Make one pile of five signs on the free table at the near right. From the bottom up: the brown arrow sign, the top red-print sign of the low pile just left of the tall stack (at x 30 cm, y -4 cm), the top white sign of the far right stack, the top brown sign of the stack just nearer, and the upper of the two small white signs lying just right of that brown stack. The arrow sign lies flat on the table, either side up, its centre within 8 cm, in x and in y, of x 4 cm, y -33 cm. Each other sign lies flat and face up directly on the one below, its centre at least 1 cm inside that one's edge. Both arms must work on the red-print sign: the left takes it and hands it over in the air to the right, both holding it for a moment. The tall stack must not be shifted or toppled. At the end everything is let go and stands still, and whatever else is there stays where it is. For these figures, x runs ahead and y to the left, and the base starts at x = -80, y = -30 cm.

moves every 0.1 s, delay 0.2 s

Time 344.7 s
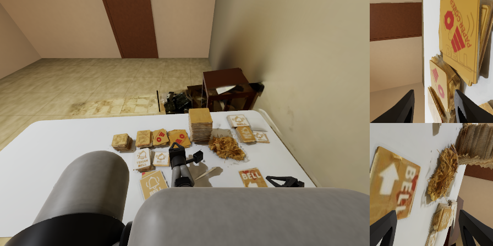C546 R581629296447550568469413539059e564598202 L489632340479530593505595471037e446599239

L504504494
L503503495
L502503496
L502504496
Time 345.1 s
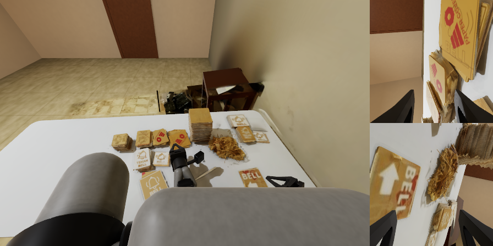C546 R581629296447550568469413539059e564598202 L489632338476529593507596472037e448601238

L502504496
L502502497
L502501498
L501501498
hold
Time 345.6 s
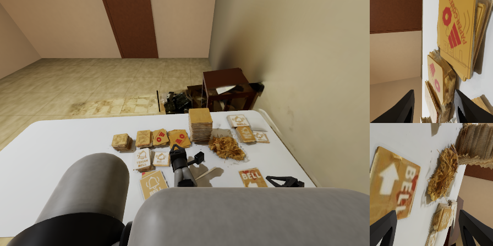C546 R581629296447550568469413539059e564598202 L490633338476529593508596472037e448601238

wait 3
L500500503498503501500
L500499506497506501500
L499499514495512502500
L497495521495516503500
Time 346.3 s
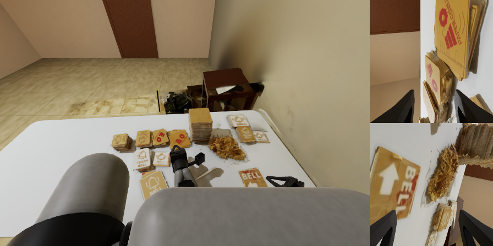C546 R581629296447550568469413539059e564598202 L490634337478532592507595468037e446599239

L495495524494519504500
L493495525494519504500
L493494525494519504500
L495494524494518504500
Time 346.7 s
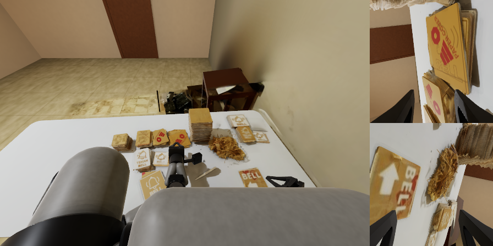C546 R581629296447550568469413539059e564598202 L490635344501541591495591459037e435592245

L494494524494518504500
L495493525493519504500e477467525
L493493525493519504500e480467526
L492493526494519505500
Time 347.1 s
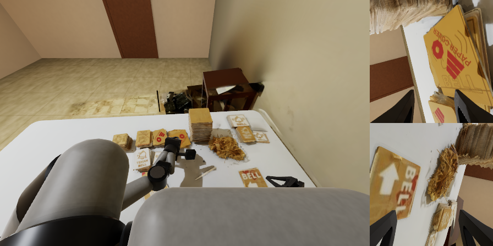C546 R581629296447550568469413539060e564598202 L491634352523550583481586453037e425581253

L491495525494518505500
L493495524494518504500
L493494525494518504500
L493492526494518504500
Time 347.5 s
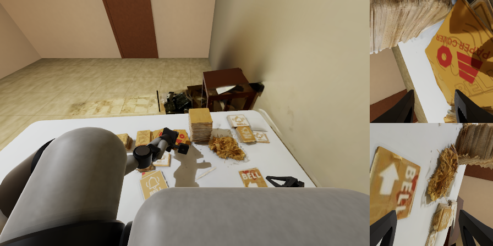C546 R581629296447550568469413539059e564598202 L490634359540559571466581452037e420573260

L497490526495518503500
L498489527495518503500
L503495525496514502500
L509497523498509501500
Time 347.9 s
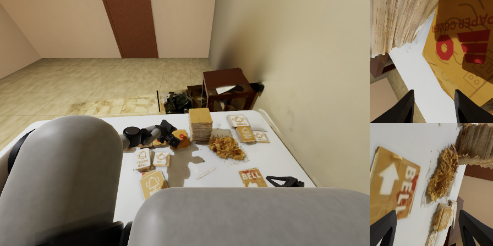C546 R581629296447550568469413539059e564598202 L487635366553568552450574455037e422569270

L513501517499507501500
L509501513499506501500
L503497511500503501500
L502496510
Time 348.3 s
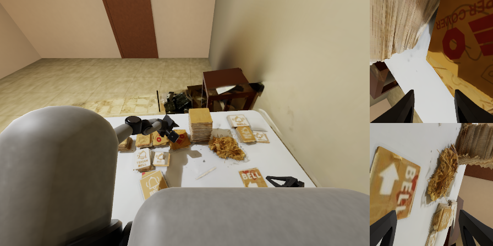C546 R581629296447550568469413539060e564598202 L490638372558571540443571458037e429571279

L504498508
L504501506
L504500507
L503499507
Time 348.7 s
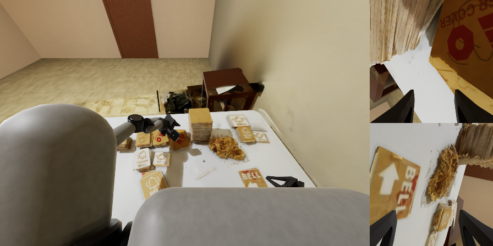C546 R581629296447550568469413539060e564598202 L492639374558571540443571458037e432572282

L503498507
L501496506
L499495505
L498494505
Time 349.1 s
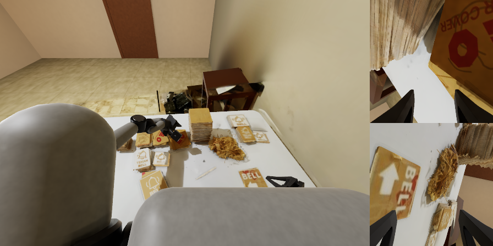C546 R581629296447550568469413539060e564598202 L493640375558571540443570458037e434573283

L498494505
L498495504
L499496503
L500498501
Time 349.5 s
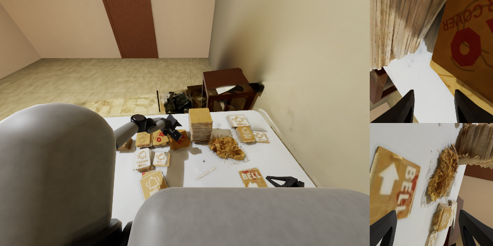C546 R581629296447550568469413539060e564598202 L493639376558571540443571459037e434573283

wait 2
L500500500
L500502500
L500505500
L500506500
L500506500
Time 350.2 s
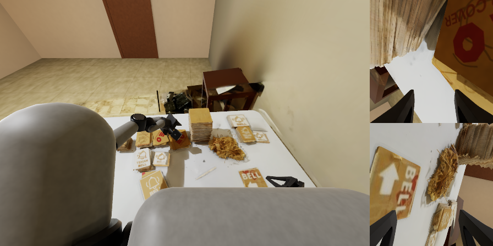C546 R581629296447550568469413539060e564598202 L493640376558571540442570459037e434573283

L501506499
L501506499
L501505499
L501503499
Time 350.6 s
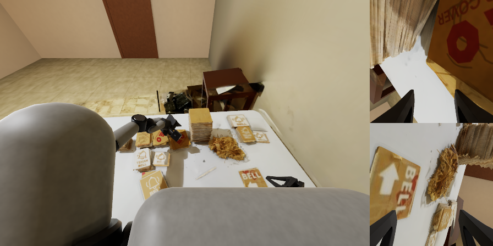C546 R581629296447550568469413539060e564598202 L493642377557571540442570459037e435573284

hold
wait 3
L500501498
L500502497
L500503496
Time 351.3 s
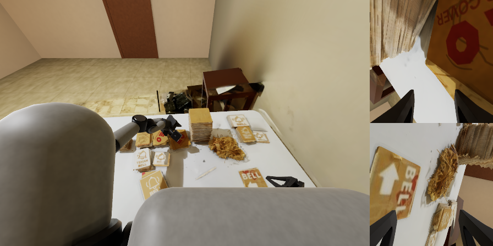C546 R581629296447550568469413539060e564598202 L493642377558571540442570460037e436574284

L499502495
L499501493
L497501491
L497502492
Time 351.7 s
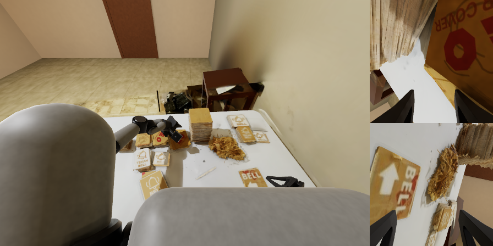C546 R581629296447550568469413539060e564598202 L493643376558571540442571460037e435574283

L499503491
L500502491
L499503490
L498503490
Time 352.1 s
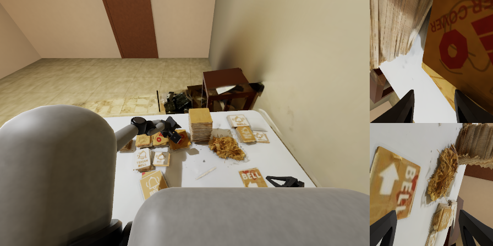C546 R581629296447550568469413539060e564598202 L492642374558570541442571460037e433574281

L499504490
L499504492
L500504494
L500504494
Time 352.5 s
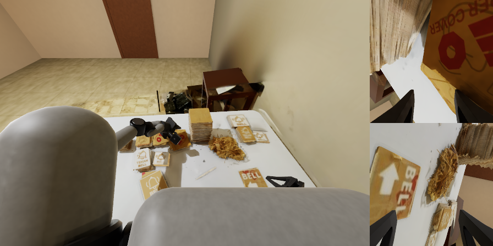C546 R581629296447550568469413539060e564598202 L492642373558570542442571460037e432574280

L500504494
L500504495
L500505495
L500504495
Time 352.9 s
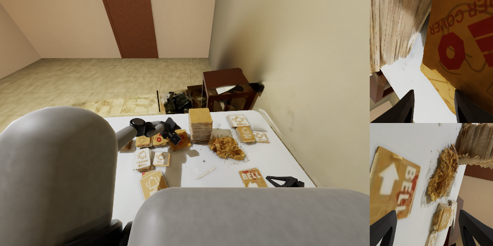C546 R581629296447550568469413539060e564598202 L492642372558570541442571460037e432574280

L500504496
L499503497
L500502498
L500502498
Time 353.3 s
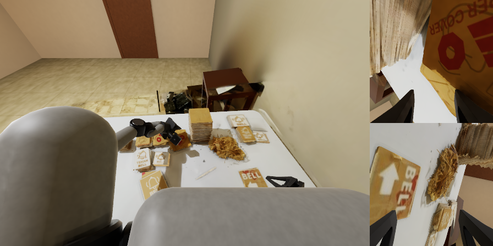C546 R581629296447550568469413539060e564598202 L492642372558570541442571460037e431573279

L500502498
L500502498
L500502498
L500501498
L500501496
L500502494
L499502493
L498502492
L498502492
L497502493
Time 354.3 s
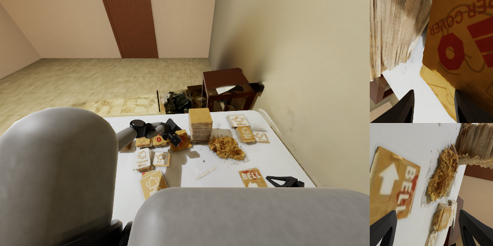C546 R581629296447550568469413539060e564598202 L493642370559570541442572460037e430573278

L497502493
L497502496
L497502498
L498501499
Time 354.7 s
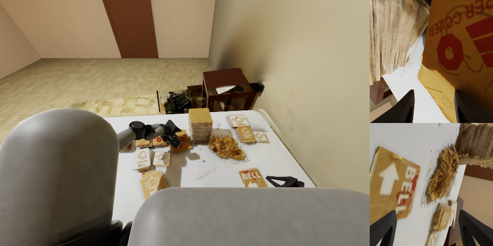C546 R581629296447550568469413539060e564598202 L493642367559570541443572460037e429573277

L498501499
L498502499
L497501499
L498501499
L498501500
L498501500
L498501500
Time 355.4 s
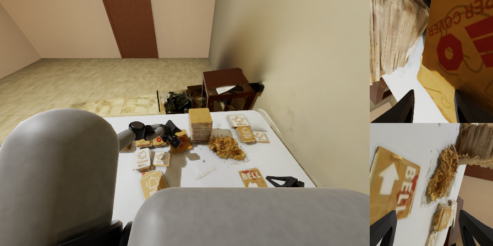C546 R581629296447550568469413539060e564598202 L493642367559570541443572460037e428572276

L498493500
L498486501
L498482498503495499500
L500478497507489498500
L503482490508485496500
L503488487509483496500
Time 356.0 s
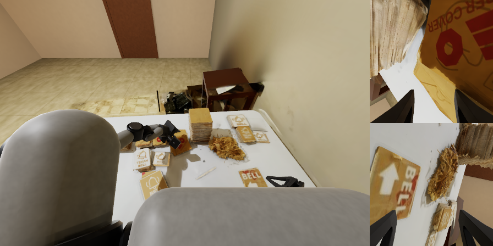C546 R581629296447550568469413539060e564598202 L491639365554570547445571457037e425571272

L501491486509482496500
L502490486510483496500
L502488488510483496500
L502488488510482496500
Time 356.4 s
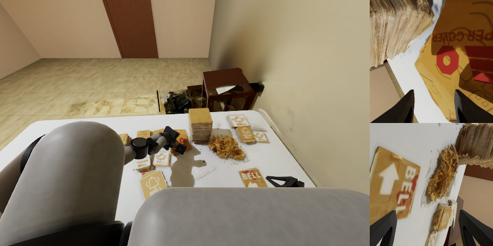C546 R581629296447550568469413539060e564598202 L491639358542563565460578451037e421573262

L502487488510482496500
L503487489510482496500
L504486490511482495500
L505484490511482495500
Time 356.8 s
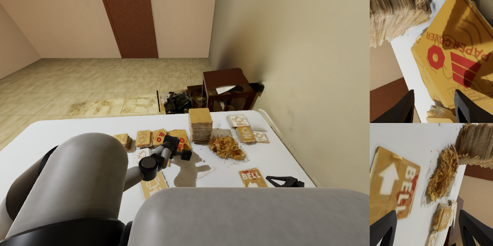C546 R581629296447550568469413539060e564598202 L489639350524555580474583450037e424580253

L504485490511482495500
L504485491511482495500
L502486492511482496500
L501487493510484497500
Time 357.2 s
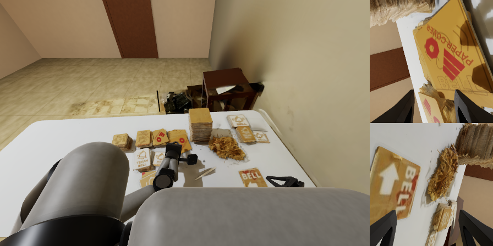C546 R581629296447550568469413539060e564598202 L490637344507546588488588455037e430588247

L500489497508488497500
L500488500507490498500
L498488501507490499500e515509500
L500488500507491498500
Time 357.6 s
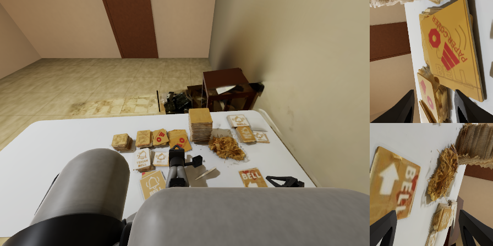C546 R581629296447550568469413539060e564598202 L490636339491539592499592461037e439595241

L499489501507492498500
L498490503506494498500
L497490503505493499500
L496489502506492500500
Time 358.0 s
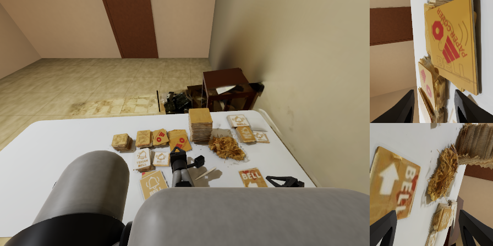C546 R581629296447550568469413539060e564598202 L491636335482535592505594465037e445599239

L497488505506495500500
L498490506504498499500
L497490508504498500500
L497490508504498500500
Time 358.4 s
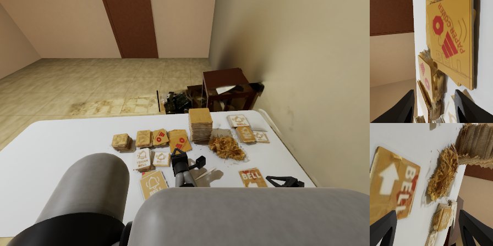C546 R581629296447550568469413539060e564598202 L491636334477533592507594468037e448600237

L497490509503499500500
L496490508503499500500
L496492507
L497493506
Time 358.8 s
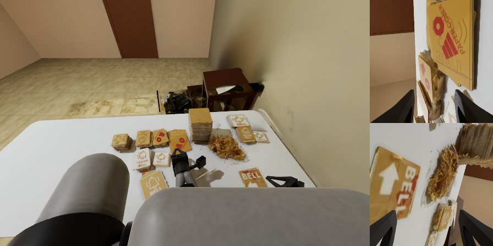C546 R581629296447550568469413539060e564598202 L491636334477533592508594468037e448601237

L498494505
L499496502
L499497501
hold
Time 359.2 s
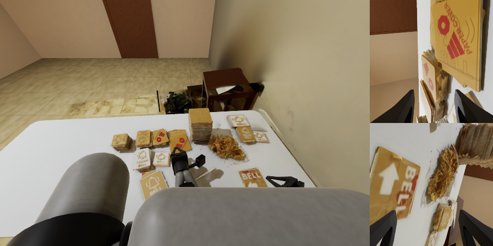C546 R581629296447550568469413539060e564598202 L491634335476531592508595470037e448601238

hold
hold
L501499507499502500523
L502498513498505500523
L505497525495509500513
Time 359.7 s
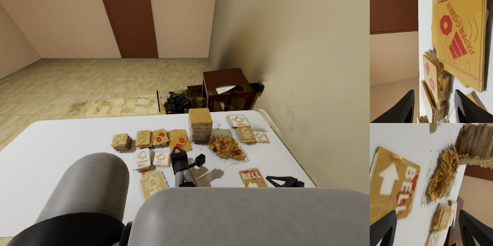C546 R581629296447550568469413539060e564598202 L490634336476531592508595470042e448600239

L505498532493512499500
L506495536493513499500
L504495531494511500500
L504498521495508500500
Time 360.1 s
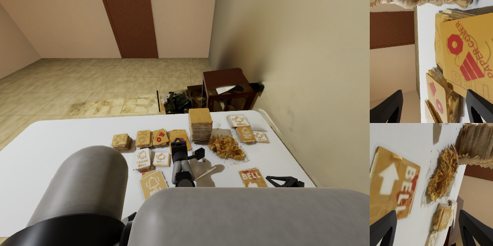C546 R581629296447550568469413539060e564598202 L492632348490538592504593462059e443597246

L502502516497506500500
L502505514497504500500
L501506513497503501500
L502507511497503500500
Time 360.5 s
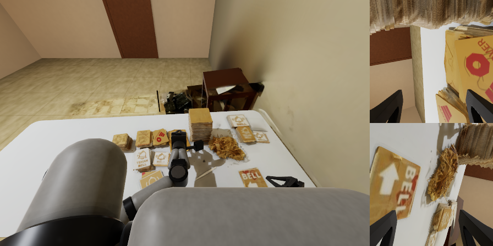C546 R581629296447550568469413539060e564598202 L493631356498541591501591459059e440595252

L503504507
L501505505
L502506505
L501507506
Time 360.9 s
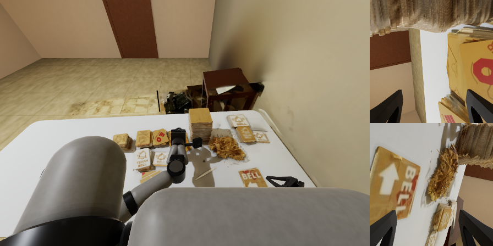C546 R581629296447550568469413539060e564598202 L494632359500542591500591458059e440595255

L502506506
L503506505
L502504503
L501502501
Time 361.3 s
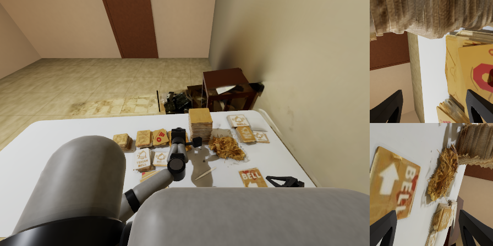C546 R581629296447550568469413539060e564598202 L494634362500543590500590457059e441595256

L501502500
L502502500
L502502500
L502502500
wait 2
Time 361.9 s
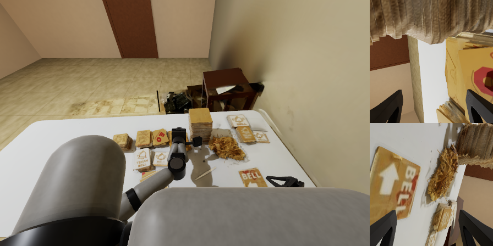C546 R581629296447550568469413539060e564598202 L494634362500543590500590457059e442595256

L501502499
L500504499
L500506499
L500508499
L500505498
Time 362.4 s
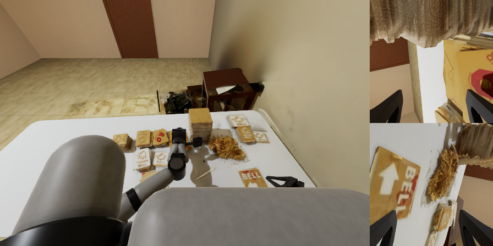C546 R581629296447550568469413539060e564598202 L494635363500543590500590457059e442596256

L501505497
L500507498
L500508498
L500508497
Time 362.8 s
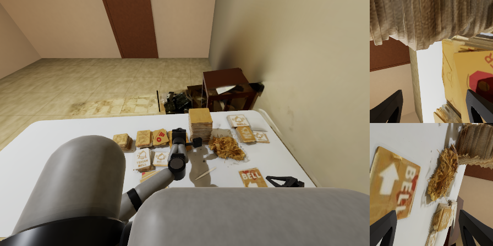C546 R581629296447550568469413539060e564598202 L494636363500543590500590457059e443596256

L501508497
L500509498
L500509498
L500511496
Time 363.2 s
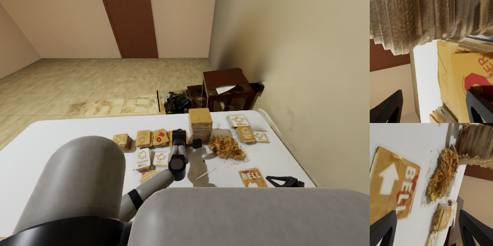C546 R581629296447550568469413539060e564598202 L494638363500542591500591458059e444597256

L500500500500500500500
L500500500
hold
L500502499
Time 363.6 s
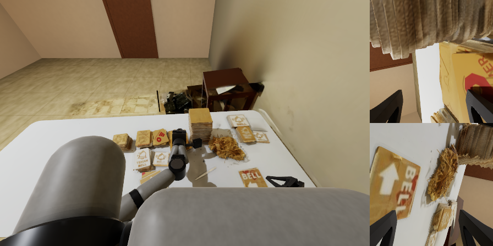C546 R581629296447550568469413539060e564598202 L494638364500540591500591460059e444597256

L500504498
L500507498
L500506499
L500505498
L500505499499503500500
L500505501498505500500
L499505502497506501500
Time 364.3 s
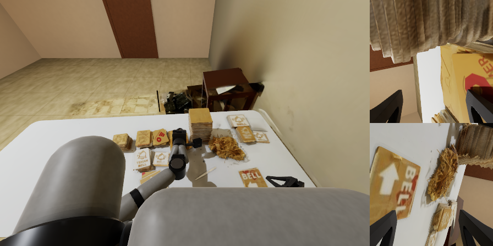C546 R581629296447550568469413539060e564598202 L495638365502540592500592460059e444597256

L498506501497506501500
L497506501497506501500
L497505502497506501500
L497505500497504501500
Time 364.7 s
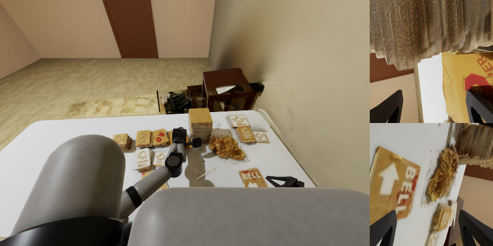C546 R581629296447550568469413539060e564598202 L496638366510541591496591459059e442595257

L496506498
L496505497
L497505497
L497505498
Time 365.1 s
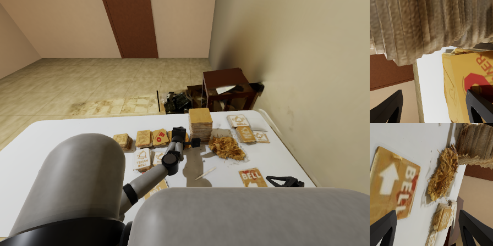C546 R581629296447550568469413539060e564598202 L496638367513542590495591458059e440594258

L497505498
L497505498
L497505498
L497504497
L497504498
L498504498
L499504498
L499504498
L499497498
L499489498
L499485485502496500500
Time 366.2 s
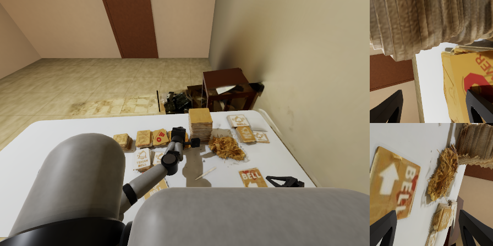C546 R581629296447550568469413539060e564598202 L495638367513543589494590457059e439594257

L501483472505492499500
L508487468505493498500
L503494466505491499500
L497492470507488500500
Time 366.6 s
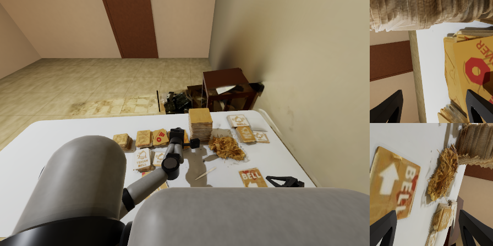C546 R581629296447550568469413539060e564598202 L493635360506542590497591458059e438594254

L500494472506489499500
L502495477505490499500
L502491483506491499500
L502492486505492499500
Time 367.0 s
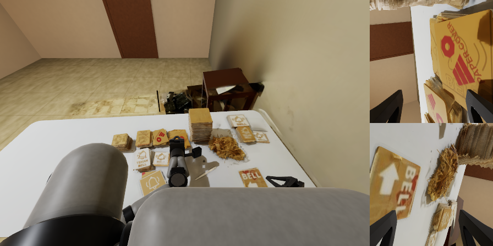C546 R581629296447550568469413539060e564598202 L490636347490538592502593462059e442597246

L502494488504494499500
L502493491504495499500
L502494493504496499500
L504494493503497499500
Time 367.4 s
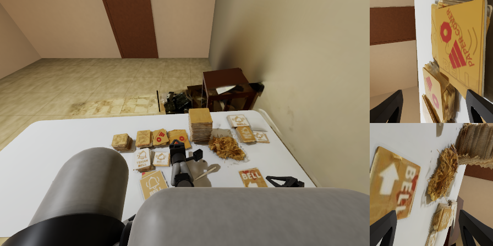C546 R581629296447550568469413539060e564598202 L489635343481534592506594466059e445599243

L503494493503497499500
L502493493504496500500
L502493493504496500500
L504493496503498499500
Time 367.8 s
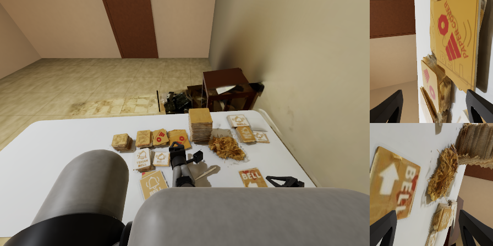C546 R581629296447550568469413539060e564598202 L489635340478533592507594467059e447600241

L505493499
L504492501
L504492501
L504492501
